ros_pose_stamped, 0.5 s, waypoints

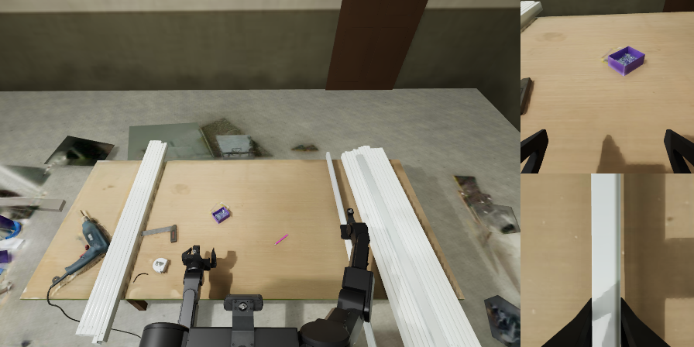R 550 -460 66, 38 -1 -92, -1 -100 1, 20. L 448 228 104, 93 0 -36, -1 -100 -3, 99. Camera -101 -49 1250, 66 1 -75, 0 -100 -1
right_pose: {position: {x: 0.5501, y: -0.4602, z: 0.0657}, orientation: {x: 0.981, y: -0.003, z: 0.196, w: 0.004}}
right_gripper: {position: 0.0199}
left_pose: {position: {x: 0.4483, y: 0.2284, z: 0.1039}, orientation: {x: -0.825, y: 0.013, z: -0.564, w: 0.008}}
left_gripper: {position: 0.0993}

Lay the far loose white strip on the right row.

right_pose: {position: {x: 0.5606, y: -0.5803, z: 0.1026}, orientation: {x: 0.936, y: 0.074, z: 0.210, w: 0.271}}
right_gripper: {position: 0.0000}
left_pose: {position: {x: 0.4464, y: 0.2294, z: 0.1020}, orientation: {x: -0.825, y: 0.013, z: -0.564, w: 0.008}}
